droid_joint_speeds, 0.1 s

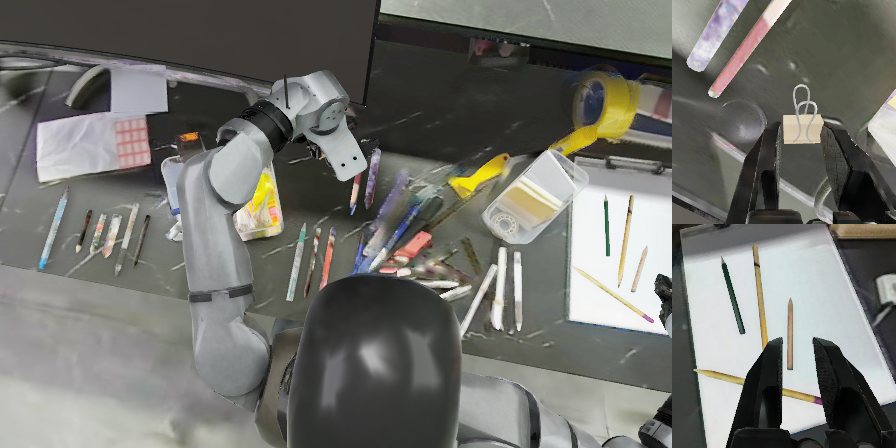R joints 21 -70 -39 14 58 47 24, 217 -456 83, 68 -18 -71, -24 -97 1, 19. L joints -111 39 -122 35 -28 -22 -66, 336 106 68, 0 0 -100, -68 73 0, 25. Camera 64 39 748, 22 4 -98, 18 -98 0

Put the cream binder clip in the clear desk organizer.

[0.00, 0.00, 0.00, 0.00, 0.00, 0.00, 0.00, 0.76, -0.45, 0.69, -0.03, -0.13, 0.36, -1.19, -0.33, 1.00]
